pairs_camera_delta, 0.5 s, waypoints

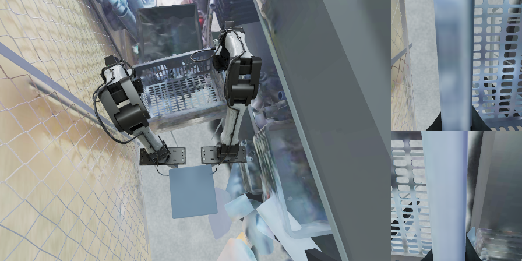R 122 -299 942, -8 23 97, 97 -22 13, 11. L -281 -174 920, 8 12 99, 96 -26 -5, 11. Camera 1027, 2 -24 -97

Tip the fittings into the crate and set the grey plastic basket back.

R: position x=+21 y=+37 z=-10 rotation rx=-8.1 ry=+4.5 rz=-0.2 grip=-11 | L: position x=+19 y=+30 z=+13 rotation rx=-7.2 ry=+5.6 rz=+1.1 grip=-11
